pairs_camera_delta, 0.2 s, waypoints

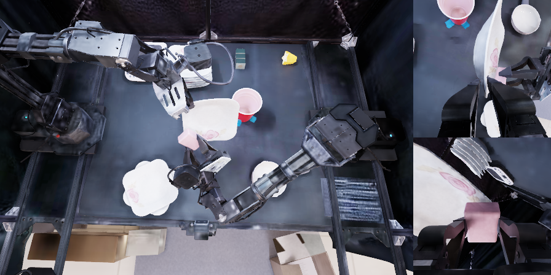R -38 13 662, -38 -80 45, -70 57 42, 35. L -42 -85 590, 44 27 86, 35 83 -44, 8. Camera 805, -1 -35 -94

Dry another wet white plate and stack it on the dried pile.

R: position x=+17 y=-16 z=-2 rotation rx=+0.1 ry=+0.5 rz=+0.3 grip=-35 | L: position x=+0 y=+3 z=-1 rotation rx=-0.5 ry=+0.0 rz=+0.4 grip=-8
